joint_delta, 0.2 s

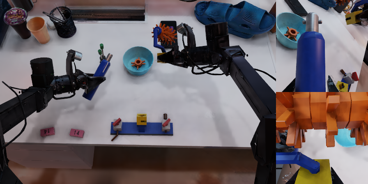R joints 11 121 102 -26 -54 18, 486 -44 174, 21 88 -43, 41 -48 -77, 34. L joints 0 105 59 9 58 -7, 431 166 131, 43 -85 -32, -57 -52 63, 31. Camera 17 -3 843, 46 5 -89, 5 -100 -3

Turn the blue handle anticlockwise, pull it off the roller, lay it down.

R501502529401538440489 L532530578324493663490
